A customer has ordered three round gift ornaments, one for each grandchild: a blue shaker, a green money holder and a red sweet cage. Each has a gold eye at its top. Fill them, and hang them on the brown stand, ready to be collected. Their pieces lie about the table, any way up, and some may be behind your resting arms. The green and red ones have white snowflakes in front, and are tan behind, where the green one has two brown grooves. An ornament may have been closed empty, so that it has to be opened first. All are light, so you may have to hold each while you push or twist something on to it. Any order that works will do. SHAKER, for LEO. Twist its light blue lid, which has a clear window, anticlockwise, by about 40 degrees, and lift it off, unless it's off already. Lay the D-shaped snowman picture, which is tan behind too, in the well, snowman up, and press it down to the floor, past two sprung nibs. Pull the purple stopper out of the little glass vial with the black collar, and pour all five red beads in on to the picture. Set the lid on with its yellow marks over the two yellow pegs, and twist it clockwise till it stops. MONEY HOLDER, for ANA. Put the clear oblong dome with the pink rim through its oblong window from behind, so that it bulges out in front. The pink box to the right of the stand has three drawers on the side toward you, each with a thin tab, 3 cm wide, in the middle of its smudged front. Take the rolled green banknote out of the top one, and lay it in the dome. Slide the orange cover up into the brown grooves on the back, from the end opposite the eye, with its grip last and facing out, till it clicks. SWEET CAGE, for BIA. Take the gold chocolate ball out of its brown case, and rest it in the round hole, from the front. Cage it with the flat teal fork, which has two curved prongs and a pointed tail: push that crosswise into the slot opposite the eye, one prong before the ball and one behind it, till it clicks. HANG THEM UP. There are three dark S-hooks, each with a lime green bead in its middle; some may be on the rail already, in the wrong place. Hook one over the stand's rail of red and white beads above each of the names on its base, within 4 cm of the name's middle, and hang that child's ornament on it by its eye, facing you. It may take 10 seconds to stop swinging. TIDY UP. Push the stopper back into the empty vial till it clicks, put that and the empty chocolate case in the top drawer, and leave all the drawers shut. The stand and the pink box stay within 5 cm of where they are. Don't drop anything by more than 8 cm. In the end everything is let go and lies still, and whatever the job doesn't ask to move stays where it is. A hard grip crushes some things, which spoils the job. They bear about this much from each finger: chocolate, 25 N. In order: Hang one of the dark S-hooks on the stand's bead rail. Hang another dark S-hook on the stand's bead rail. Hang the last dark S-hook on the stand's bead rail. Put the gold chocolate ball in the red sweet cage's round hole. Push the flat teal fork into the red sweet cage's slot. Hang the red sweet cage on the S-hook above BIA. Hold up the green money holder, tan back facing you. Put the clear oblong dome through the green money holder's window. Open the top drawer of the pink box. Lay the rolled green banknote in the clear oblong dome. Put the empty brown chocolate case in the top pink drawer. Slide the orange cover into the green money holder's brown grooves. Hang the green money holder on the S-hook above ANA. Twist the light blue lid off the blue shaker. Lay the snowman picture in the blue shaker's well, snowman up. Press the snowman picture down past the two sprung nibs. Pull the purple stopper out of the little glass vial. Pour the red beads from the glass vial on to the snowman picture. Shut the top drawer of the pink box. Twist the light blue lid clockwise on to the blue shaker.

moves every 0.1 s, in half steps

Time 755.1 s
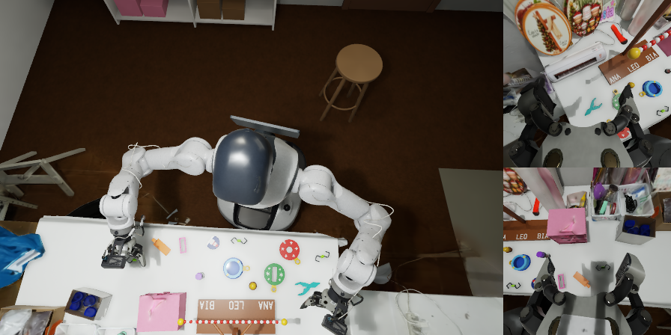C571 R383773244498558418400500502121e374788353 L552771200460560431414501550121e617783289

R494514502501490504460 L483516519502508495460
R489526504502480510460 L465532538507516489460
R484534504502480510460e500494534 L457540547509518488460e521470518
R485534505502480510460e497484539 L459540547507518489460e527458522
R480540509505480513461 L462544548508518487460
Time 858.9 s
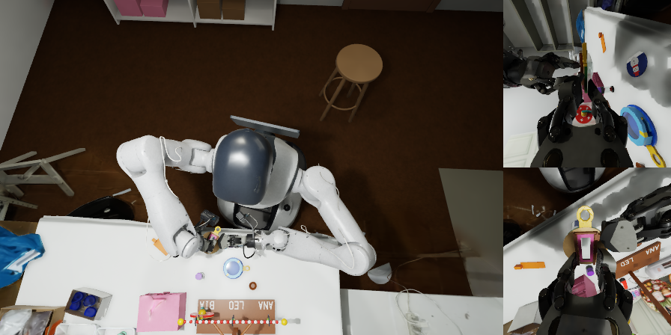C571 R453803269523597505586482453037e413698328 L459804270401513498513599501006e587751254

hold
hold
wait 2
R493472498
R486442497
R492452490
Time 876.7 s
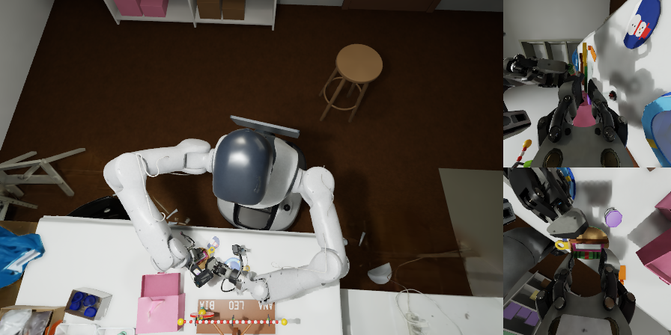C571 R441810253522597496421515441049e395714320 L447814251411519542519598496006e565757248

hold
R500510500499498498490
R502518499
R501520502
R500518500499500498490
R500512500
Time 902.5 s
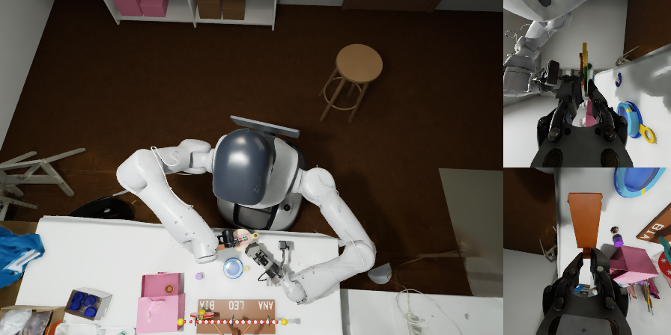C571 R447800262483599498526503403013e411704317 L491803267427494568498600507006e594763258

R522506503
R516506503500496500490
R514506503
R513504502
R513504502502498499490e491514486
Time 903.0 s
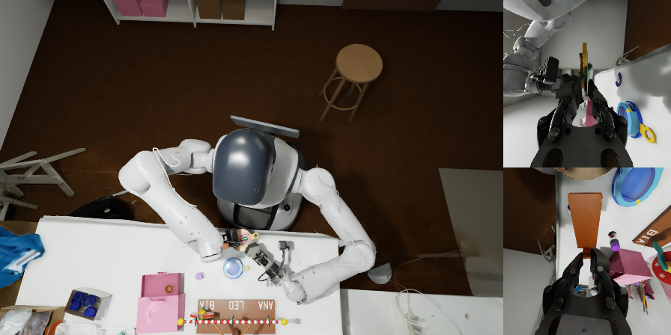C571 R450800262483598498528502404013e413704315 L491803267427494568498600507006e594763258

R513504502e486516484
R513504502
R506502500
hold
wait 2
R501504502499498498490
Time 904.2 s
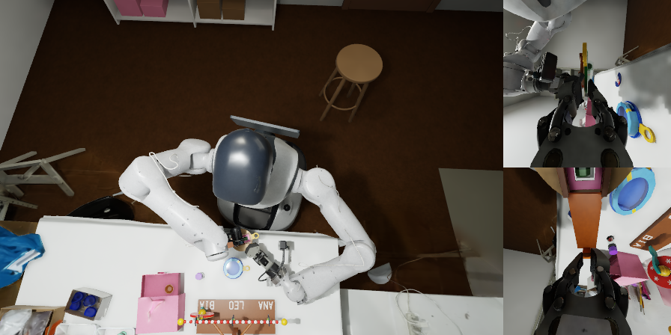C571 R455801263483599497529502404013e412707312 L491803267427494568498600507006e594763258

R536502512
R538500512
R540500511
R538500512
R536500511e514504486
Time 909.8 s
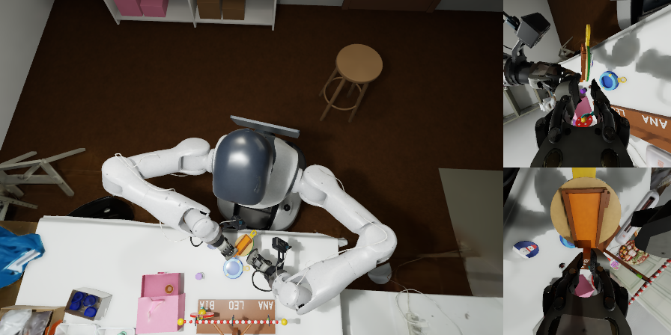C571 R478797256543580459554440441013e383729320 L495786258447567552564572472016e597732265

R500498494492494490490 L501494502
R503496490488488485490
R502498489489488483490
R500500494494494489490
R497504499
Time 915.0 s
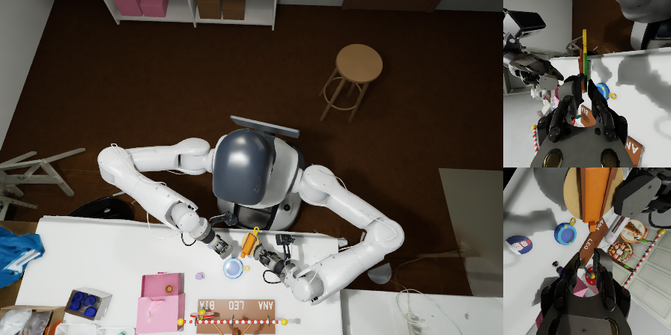C571 R474790258554572456552430451024e376734332 L500791263432550554563577508006e608741271

L527508473531476504495
L526508465531476504495
L523508458531474504495
L522508456531474504495
L524510455531474504495
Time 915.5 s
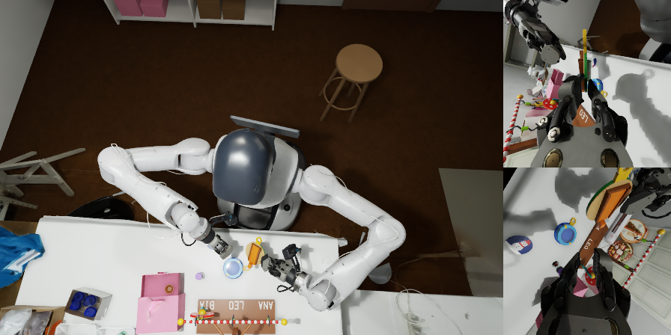C571 R474790258554572456552430451024e376734332 L506792253419532549554573543006e612746274

L525510457531476504495
L524510455531476504495
L524510455530476502495
L524510455530474502495
L522508454531474504495e510522509
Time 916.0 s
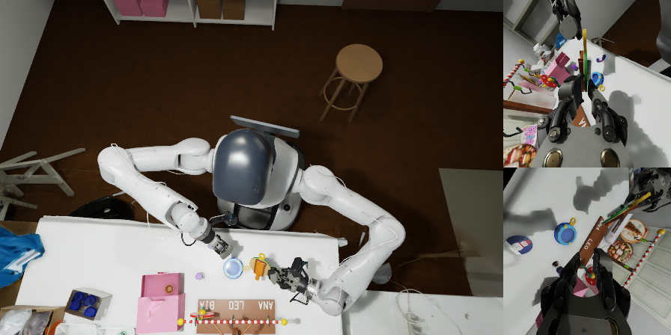C571 R474790258554572456552430451024e376734332 L511793241408517536539558572006e614749276

L522510449531476504495
L521508446529476504495
L521508439529476504495
L517512436531476504495
L514512431529478502495
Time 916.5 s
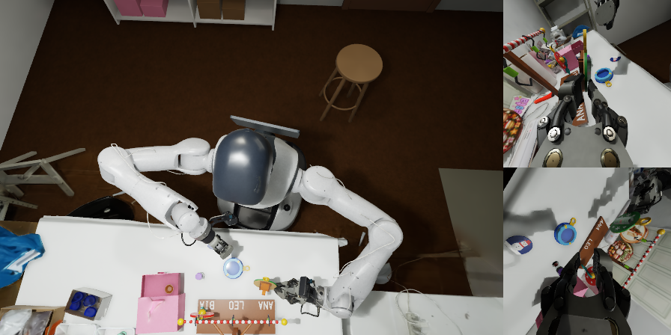C571 R474790258554572456552430451024e376734332 L516794225402505518518536592006e614753275

L510512433524480502495
L507510442520484501495
L505508456515488501495
L502506463511492500495
L502506470508494499495
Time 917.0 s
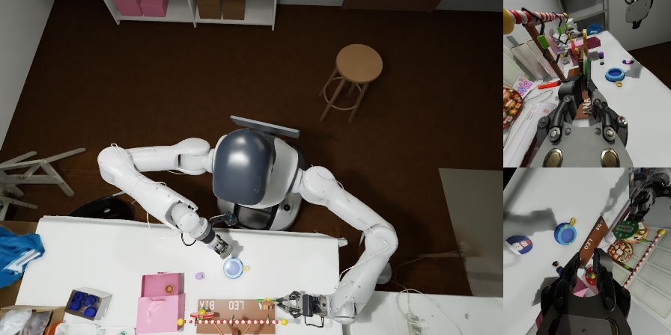C571 R474790258554572456552430451024e376734332 L518795213400501507507523597006e610754271

L502506476508494499495
L501504480506494500495
L501504485504496501495
L500504487504498501495
L500504487504498501495
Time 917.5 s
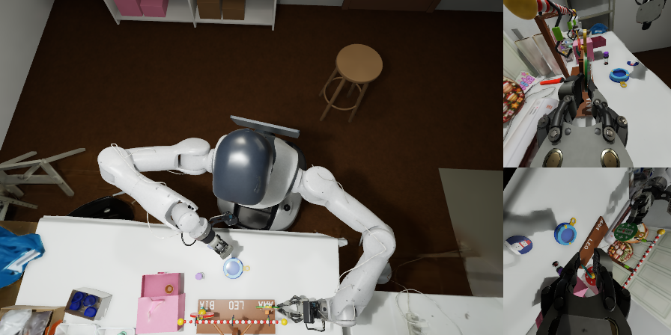C571 R474790258554572456552430451024e376734332 L518796207400501503503517598006e609754269

L500502487504498501495
L500502487504496501495
L501502491
hold
hold
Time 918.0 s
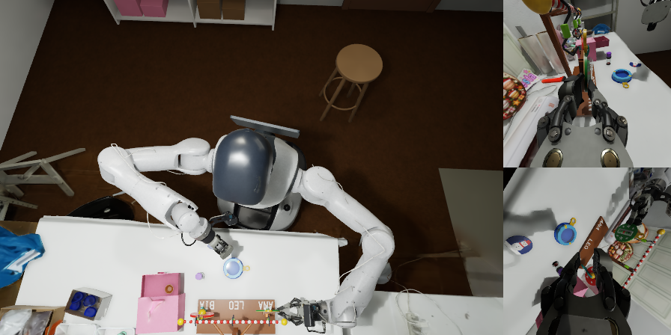C571 R474790258554572456552430451024e376734332 L519796205400500500500515599006e608755268

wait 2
L498504494
L499508485502500499495
L500512483
L500514483
L500516487506500498495
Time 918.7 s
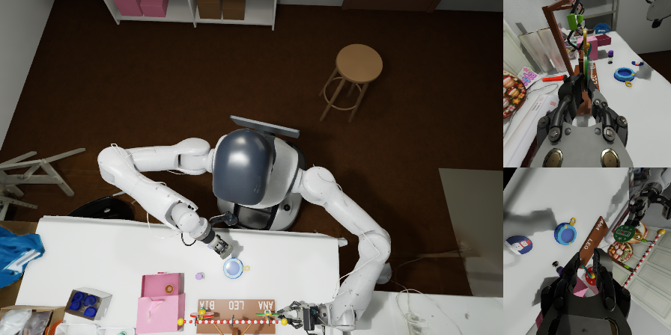C571 R474790258554572456552430451024e376734332 L518799202400501501501513599006e605756265

L498518490508500499495
L499516492508500499495
L501518496512500498495
L501512497508500499495
L500510500506500500495e488492491
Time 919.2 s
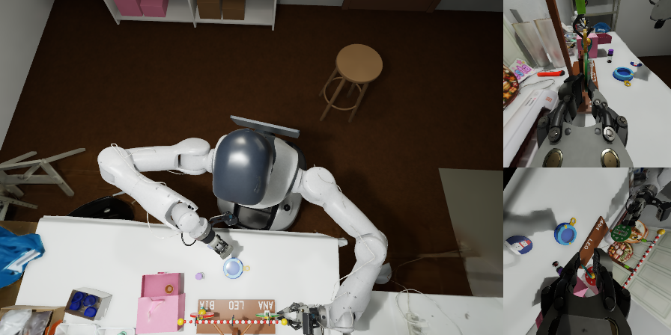C571 R474790258554572456552430451024e376734332 L518802200400501501501505600006e602757263

L500504500503500501516e491490493
L499502498499500498516
L499500498499500498512
hold
hold
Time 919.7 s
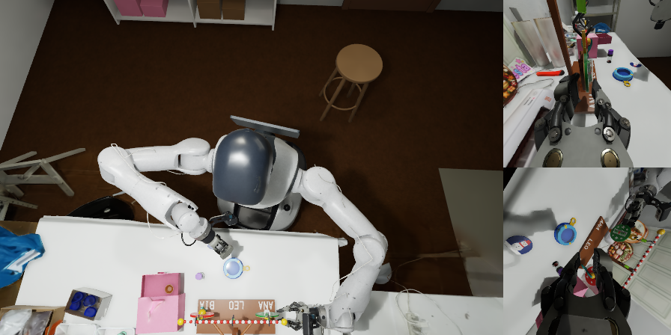C571 R474790258554572456552430451024e376734332 L518803200400501501501505600020e601756262

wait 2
L515500501
L526500501
L529500498
L516500498
L515500499
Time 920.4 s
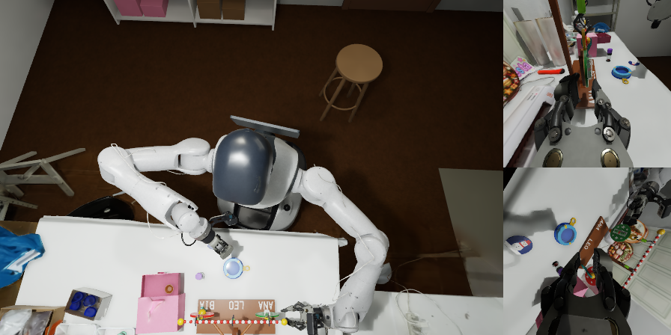C571 R474790258554572456552430451024e376734332 L522802201400501501501505600020e602756263

L516502498
L518502498
L515502499
L515502501
L515502501
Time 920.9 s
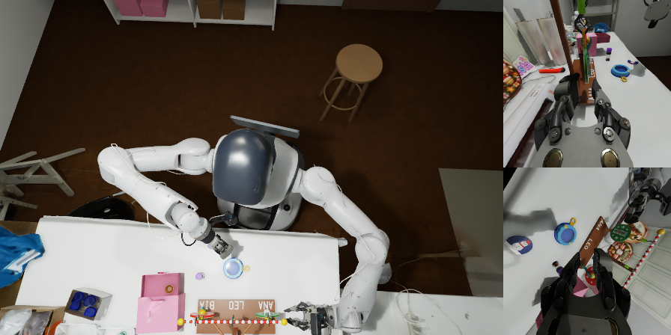C571 R474790258554572456552430451024e376734332 L526802200400501501501505600020e603756264

L513502500
L506500500
hold
hold
hold
hold
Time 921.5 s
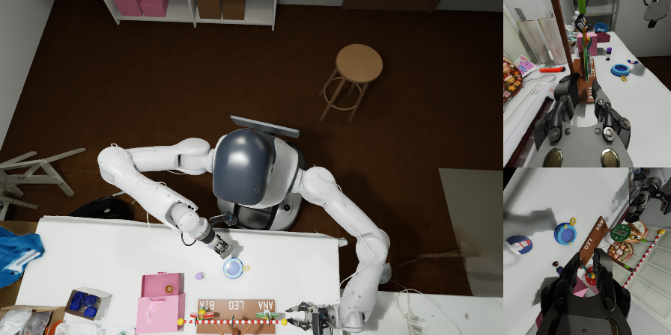C571 R474790258554572456552430451024e376734332 L527802200400501501501505600020e604756265

R490472502 L495506521498500490540
R481442505 L487512545495502481540
R474424499 L483502553493504481540
R482446498e503478531 L488496536496504489540
R477450500e503478537 L487498534495504487531
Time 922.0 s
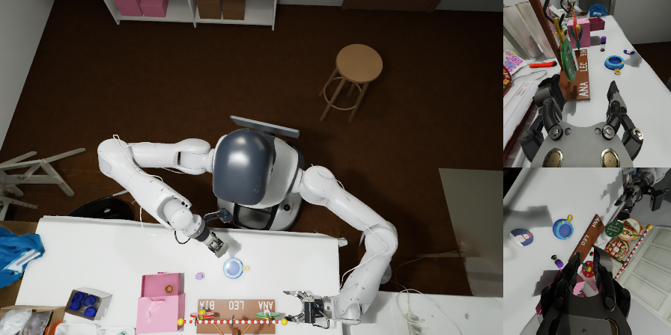C571 R470778260555572458553431451024e375732339 L524806210401517503504508600086e610752271

R465444504 L485508541494504479515
R461432503 L481504547494504479500
R475452501 L486498531496502489500
R462468505 L484498527495504487500
R441476513e489522551 L484506531493504479500e508480516
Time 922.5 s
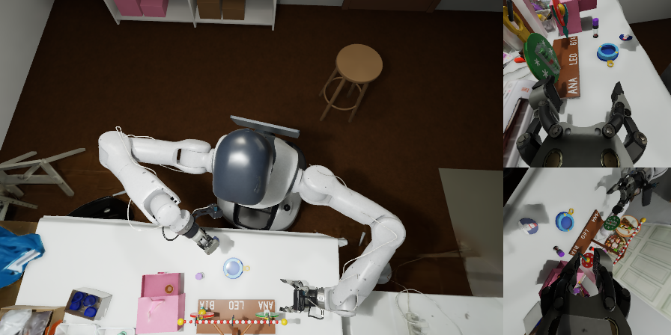C571 R463769262554573458554431451024e374733346 L521809218406533505508510599095e615749277

R432472512e493518562 L477502536493504479500
R451480507 L485500523495502487500
R452498509 L482500521495504487500
R441514513 L481508524495504481500
R431518516 L474506528494506479500
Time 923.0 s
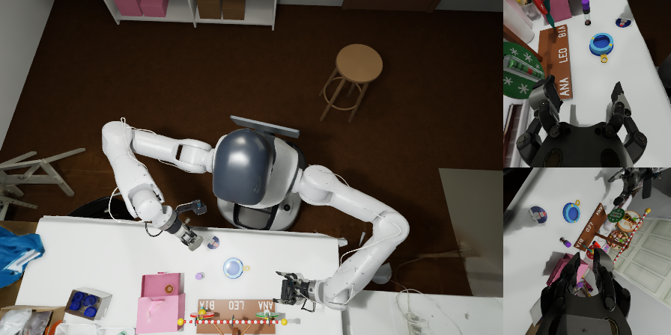C571 R447768265554572457553431451024e372739359 L516811226414551506514513598095e616745280

R455510512 L481502518495504487500
R469524507 L480502516495504487500
R467548508e491552522 L479508518494502479500
R465560510 L473506525494506477500
R479536507 L480502516495504487500
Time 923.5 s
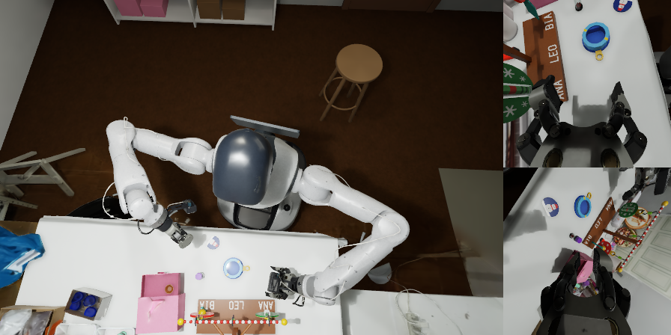C571 R437778268554572457553431451024e371749366 L511813231424565506520515597095e613740277

R488538507 L481504513495504487500
R481556505e507502531 L479510518494504479500
R483562506e519450542 L472508523494506477500
R477544506 L480504516496504484500
R485522505 L475506520494506479500
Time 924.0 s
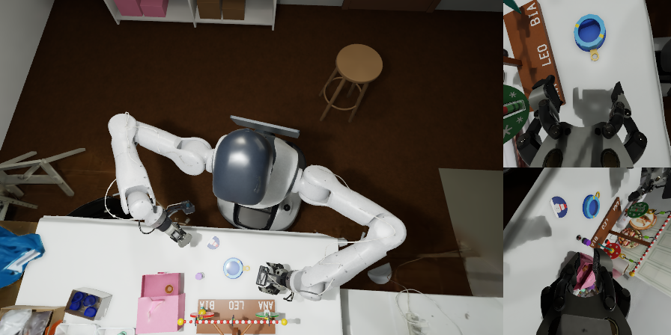C571 R433790269555571457552430451024e373747372 L506816235437577505525515596095e606733273

R496504499 L465512526491506469500
Re508468504 L457512535491510463500
Re510460505 L459514534490510461500
R494504502 L457514533489510464500
L457516535489510464500
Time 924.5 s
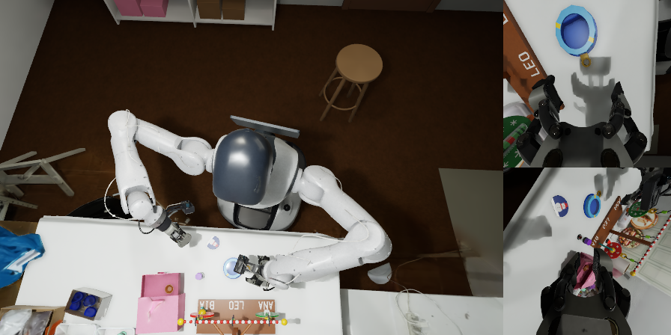C571 R433790269554572456552431451024e374743373 L497820243466594500535512593095e584719264

L458516530491510463500
Re509468501 L455514523491508463500e378480480
Re511464502 L451514511489508464500e376494485
R496504501 L448516508492510465500
L450514497490508467500
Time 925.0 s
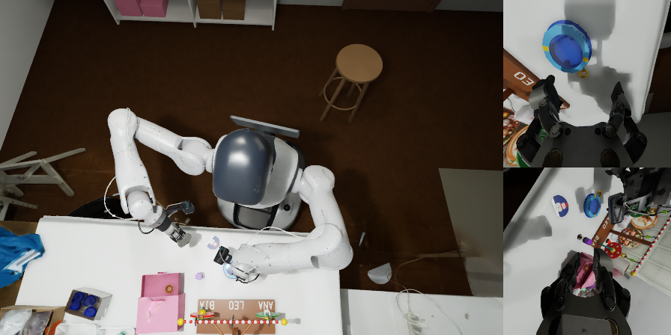C571 R433790269554572457552431451024e375740373 L488824247496600494544507590095e555715261

L454512491492506471500
L461510491494504477500
Re508478499 L467508491496504482500
Re508478499 L474508492497504486500
L479506495497502491500e466522500
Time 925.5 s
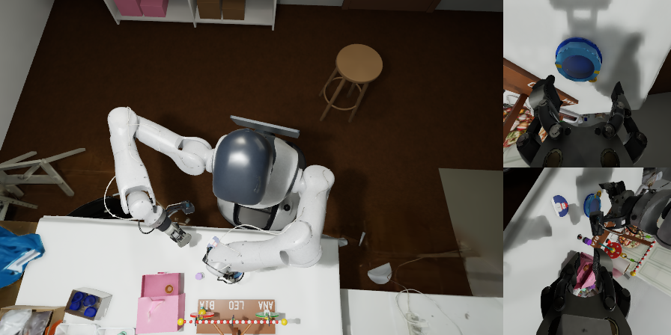C571 R433790269554572457552431451024e376737373 L480826244518598488548502587095e533719263

L484504497497502492500e476520498
L486504497500500494500
L486504497500500494500
L486504497498502494500
L489504498497502492500
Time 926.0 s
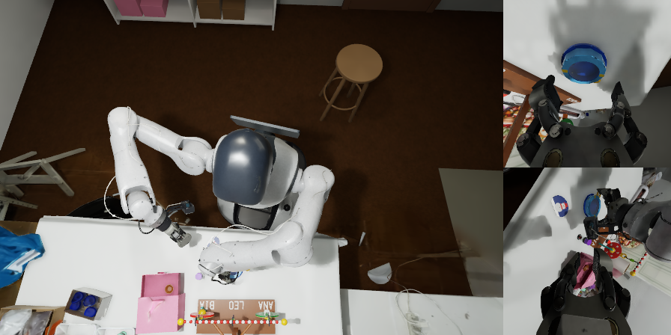C571 R433790269554572457552430451024e376737373 L477827243524596486550500587095e527722263

L491504499
L494504500
hold
hold
hold
L501518497
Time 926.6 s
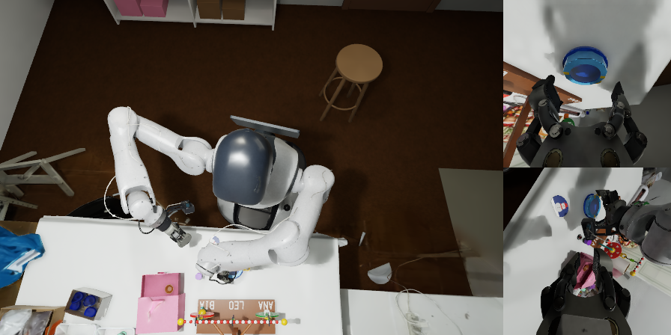C571 R433790269554572457552430451024e376736373 L476828242525596486550500587095e525724263

L503538497
L504538499
L503530501
L499516498e505522485
L500510500e508518487
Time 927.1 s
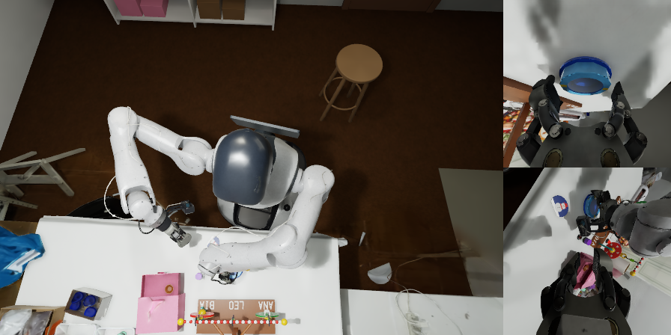C571 R433790269554572457552430451024e376736373 L477835242526596486550500587095e524729262

L499504503501500502460
L498500501500500500460
L498500501500500500460
L498500501500500500460
L498500501500500500460
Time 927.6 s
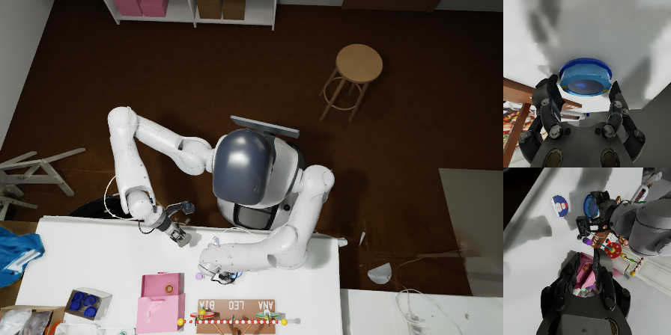C571 R433790269554572457552430451024e376736373 L477835242526596486550500587087e525729261

L498460501
L500420500
L496438495
L497480497
L501500502
